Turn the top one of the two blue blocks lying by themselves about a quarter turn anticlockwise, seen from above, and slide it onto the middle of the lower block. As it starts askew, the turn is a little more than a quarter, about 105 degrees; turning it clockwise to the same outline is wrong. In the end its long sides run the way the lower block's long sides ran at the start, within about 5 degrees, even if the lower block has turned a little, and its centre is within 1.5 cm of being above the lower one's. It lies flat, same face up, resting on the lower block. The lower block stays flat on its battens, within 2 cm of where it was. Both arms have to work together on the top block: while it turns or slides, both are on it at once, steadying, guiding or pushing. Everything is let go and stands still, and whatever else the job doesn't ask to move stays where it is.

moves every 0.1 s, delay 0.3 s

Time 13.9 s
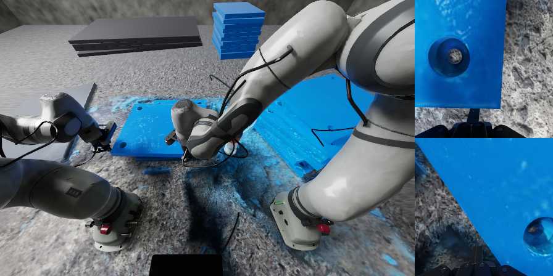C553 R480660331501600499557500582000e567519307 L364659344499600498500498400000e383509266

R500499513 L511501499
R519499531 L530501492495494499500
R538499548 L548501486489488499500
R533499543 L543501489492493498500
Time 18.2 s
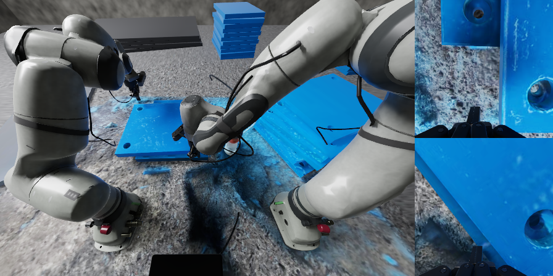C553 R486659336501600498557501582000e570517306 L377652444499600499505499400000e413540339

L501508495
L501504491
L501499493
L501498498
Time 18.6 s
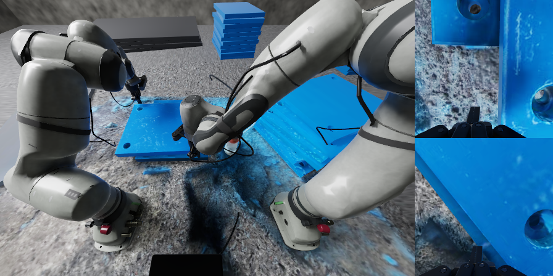C553 R486659336501600498557501582000e570517306 L377658443499600499506499400000e413542340

L501498501
hold
hold
R509501506501500500500 L501501500
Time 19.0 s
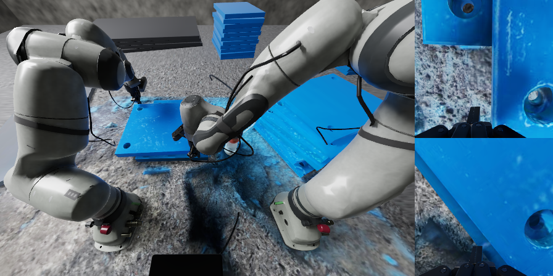C553 R486659336501600498557501582000e571517306 L377659441500600499506499400000e413540339

R517503512502501501500 L501503498
R515502513 L500505496
R506500508 L498505494
R502498510 L498503493
R502498513 L499502493
R513498528 L485501476500493500500
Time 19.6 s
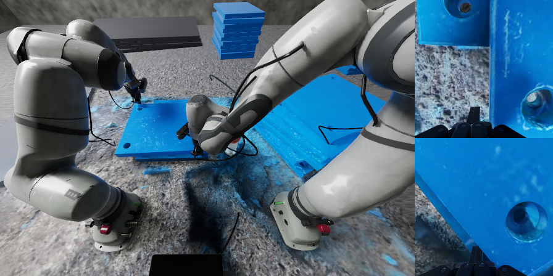C553 R491660338500600499557500582000e572516305 L377661440499600499506499400000e413540339

R524498544 L470501459499485499500
R531498560 L461502441497482499500
R500500500500500500500 L500500500500500500500
R500500500 L500500500500500500500
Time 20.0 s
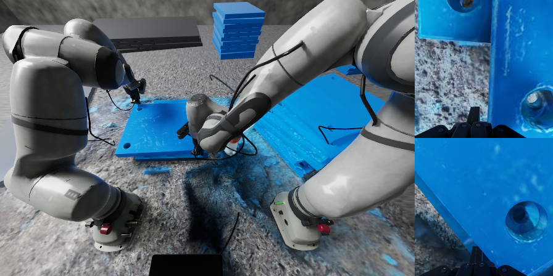C553 R491660339501600498557501582000e572516305 L375661439499600503510503401000e413539338

R504499510
R502500504
hold
hold
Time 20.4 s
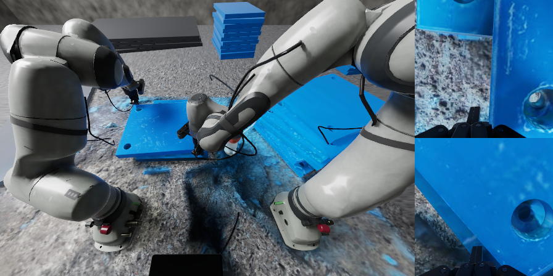C553 R492660340501600497557502582000e572516306 L374661439499600503513503401000e413539338

R504498505502500500500 L503498496498503499500
R507496509503499501500 L506497493496505499500
R506496510 L503500491497503500500
R504497514 L501504488
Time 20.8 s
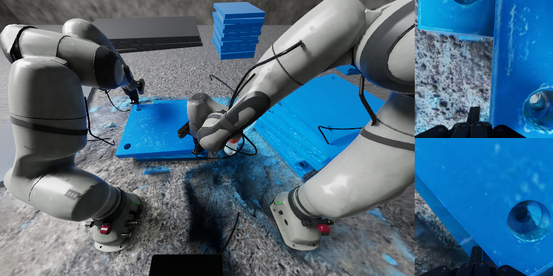C553 R492660340501600498557502582000e572516306 L374661438499600503512503401000e413539338

R514497530 L486504471499492499500
R524497546 L472504453498485499500
R500500500500500500500 L500500500500500500500
R500500500 L500500500500500500500
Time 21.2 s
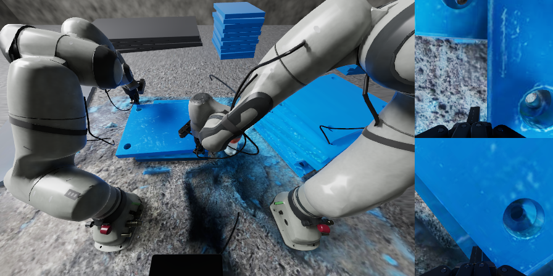C553 R492660340500600499556501583000e572516305 L375661438499600502511502401000e412538337

R505498511 L492500492
R504500506 L495498495
L502499501
L502502501
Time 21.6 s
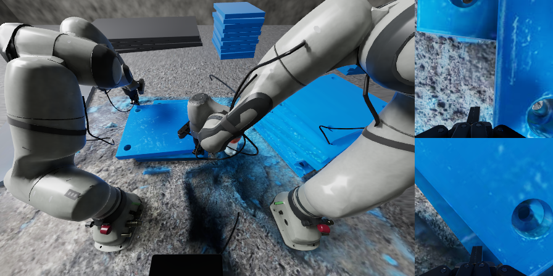C553 R492659340500600499556501583000e572516304 L374661437500600503515503401000e412537337

R500499504 L501501497498502500500
R500499508 L504499494496505500500
R500498511 L504501492496504501500
R500498515 L501504489
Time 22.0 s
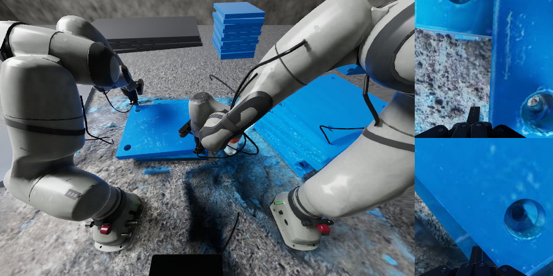C553 R493659341500600499556501583000e573516305 L374661436500600504514503401000e412536336

R510498533 L487504472498492499500
R520498550 L474505456498484499500
R526498567503509501500 L466505439497482499500
R500500500500500500500 L500500500500500500500
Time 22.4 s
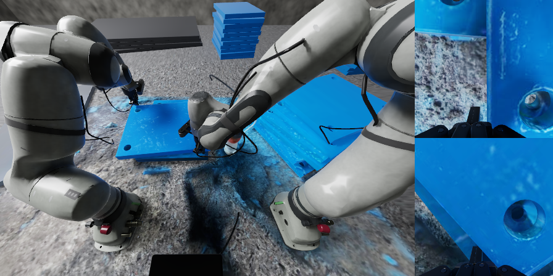C553 R493659341501600497556502583000e572516305 L374660436500600502513502401000e412537336

R500500500500500500500 L500500500500500500500
R501498511 L491501488500496500500
R505501514 L498497499
R498502494 L504499501
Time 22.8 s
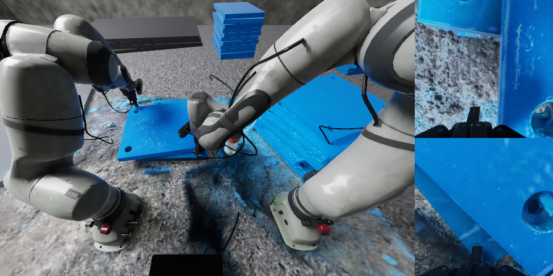C553 R492659339502600496558502581000e572516305 L372661435500600504520504402000e411536335

R497500499502498501500 L505500498497504500500
R501502508503496501500 L507500496494507500500
R501504509502497501500 L506501495495505500500
R500501507 L503503493
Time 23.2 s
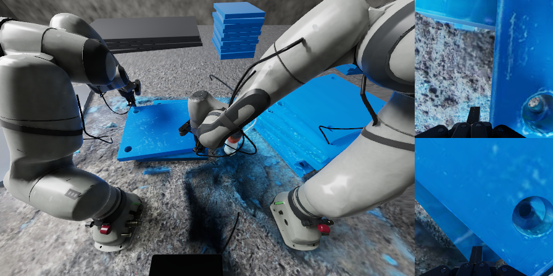C553 R493659342501600497559502581000e572516305 L371660433500600504521504402000e411534334

R499498508 L499505491
R499497511 L499506489
R508498529 L486506471499492500500
R517498546 L473505453498484500500
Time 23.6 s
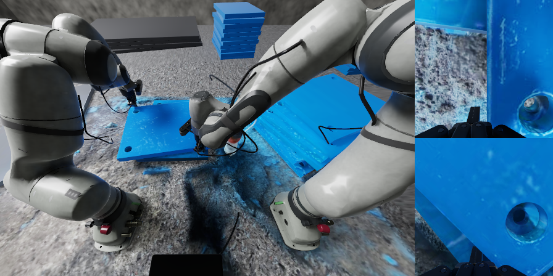C553 R493660344501600499556501583000e572516306 L373660433500600500516500401000e411535335

R500500500500500500500 L500500500500500500500
R500500500 L500500500500500500500
R498498503 L491502487500495500500
R504499510 L496497498
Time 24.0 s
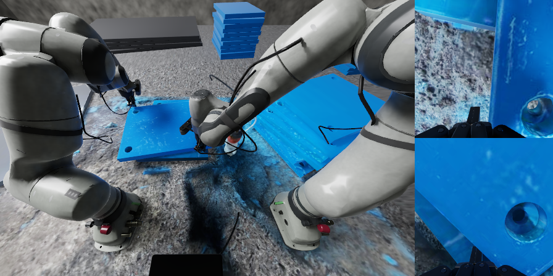C553 R494660344501600497556502583000e573517306 L373660434500600504522503403000e411534334

R499502497 L504499501
R498500496 L502501499
R503500505 L499500496497503500500
R505500510502500501500 L499499495495507500500
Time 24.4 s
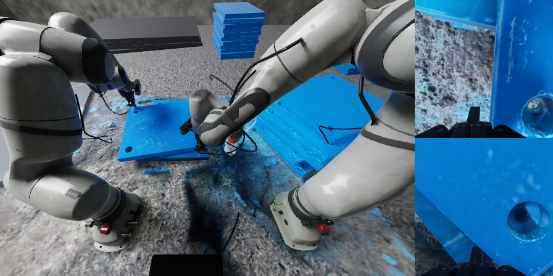C553 R494660344501600498556501583000e573517306 L371660433500600504524504403000e411534334

R503499511 L499501493496505501500
R501499510 L499503492
R501498513 L499505490
R500498516 L499506487
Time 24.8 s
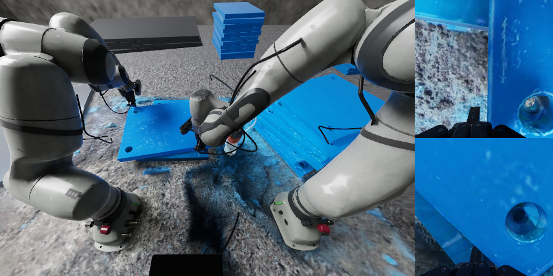C553 R494660345501600499556501583000e573517307 L372660432500600500519500402000e411534335

R509498533 L487506468498492499500
R518498550501501501500 L474506449498484499500
R500500500500500500500 L500500500500500500500
R500500500 L500500500500500500500
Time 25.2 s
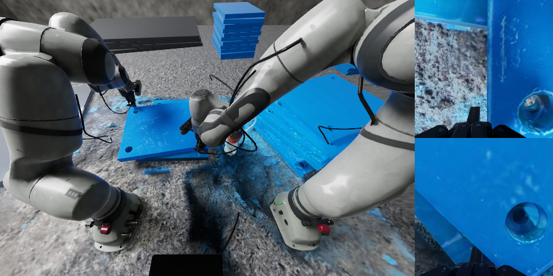C553 R494660345502600498556501583000e572517307 L371660432499600502518502402000e411534334

R503498511 L498501497500496500500
R503501503 L498500498
hold
hold
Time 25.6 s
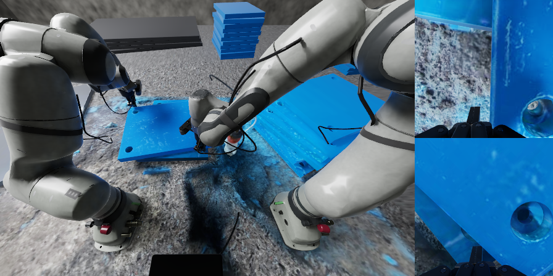C553 R494660345502600498556501583000e572517306 L371660432499600502522502402000e411535335

R500499504501501501500 L501500496499503500500
R499498508502501502500 L500500492497505499500
R500498511 L499503489498503499500
R500497515 L499505486
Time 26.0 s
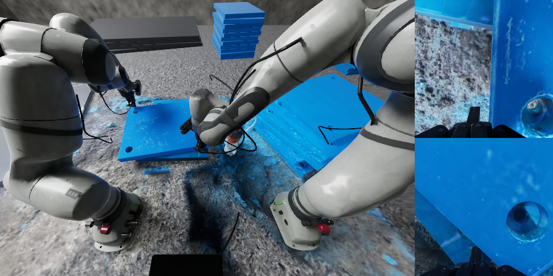C553 R494660346501600498556501583000e573517307 L371660432499600502521502402000e411534334

R509497531 L486505467498492500500
R518497548 L474505448497484500500
R500500500500500500500 L500500500500500500500
R500500500 L500500500
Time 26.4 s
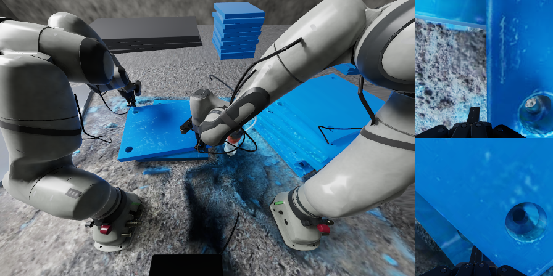C553 R494660346501600498557501582000e573517307 L371660431500600503521503402000e410534334

R498497503 L492500492
R504498511 L495498496
R500502497 L502499501
R501500501 L502501497498501500500
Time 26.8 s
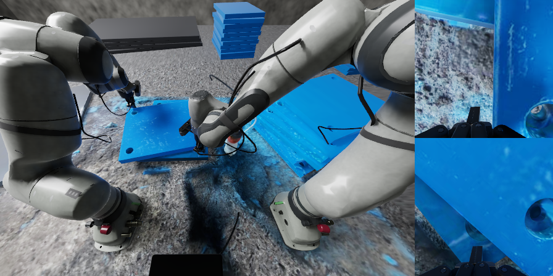C553 R494660345501600498557501582000e572517306 L370661430500600504523504403000e410533333

R507500509502500501500 L499500494496500500500
R505499512 L498500493497500500500
R502499510 L499502491
R500498513 L499504489
